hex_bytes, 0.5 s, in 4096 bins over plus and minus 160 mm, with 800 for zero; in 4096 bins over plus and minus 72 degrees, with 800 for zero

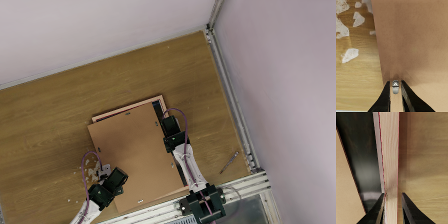R 38 1199 -35, 1 100 -4, 96 0 29, 13. L -239 1181 -227, -5 100 -6, 94 7 33, 6. Camera 1233, 0 100 8, 100 0 0

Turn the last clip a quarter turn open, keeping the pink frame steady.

8008008007FF803800DEA7F37F57FE803806801FFF
